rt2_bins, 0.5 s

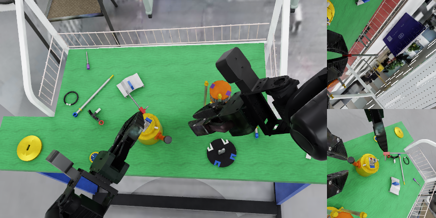R 420 -132 182, 12 72 -68, 84 -44 -32, 22. L 432 5 172, 92 -38 -6, -22 -66 72, 5. Camera 160 -200 874, 38 19 -91, 10 -98 -16

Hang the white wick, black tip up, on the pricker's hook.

0 126 90 107 128 124 141 194 128 128 128 128 128 128 255
